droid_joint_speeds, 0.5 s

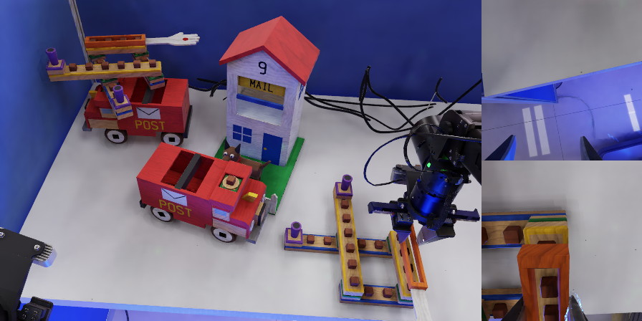R joints -3 117 101 -72 0 3, 394 -325 87, -2 0 -100, -12 -99 0, 26. L joints -16 52 42 -42 -10 6, 254 262 151, 58 -1 -82, -26 -95 -17, 44. Camera 8 -6 701, 68 -4 -73, -2 -100 3

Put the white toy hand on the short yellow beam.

[0.00, 0.00, -0.01, 0.00, 0.00, 0.01, 1.00, 0.00, 0.00, 0.00, 0.00, 0.00, 0.00, 0.48]
